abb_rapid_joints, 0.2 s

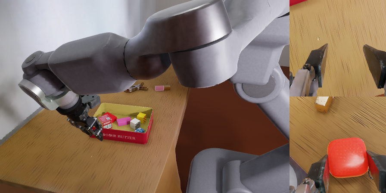R joints -22 -5 -74 103 51 16 -11, 266 -370 43, 43 46 -78, 73 -68 0, 46. L joints -12 -26 62 -77 -21 -12 73, 436 342 137, -11 -41 -91, -97 26 0, 45. Camera 121 877 643, 24 -83 -51, -96 -28 0
T_ROB_R: MoveAbsJ [-21.7,-5.3,-73.5,103.3,50.6,15.8,-11.5], vmax, fine, tool0;
T_ROB_R: g_MoveTo 46.2;
T_ROB_L: MoveAbsJ [-12.1,-26.1,61.8,-77.0,-20.5,-12.3,73.1], vmax, fine, tool0;
T_ROB_L: g_MoveTo 44.9;

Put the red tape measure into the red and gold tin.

T_ROB_R: MoveAbsJ [-19.6,-3.6,-70.8,112.5,50.5,6.6,-6.4], vmax, fine, tool0;
T_ROB_R: g_MoveTo 32.5;
T_ROB_L: g_MoveTo 44.6;
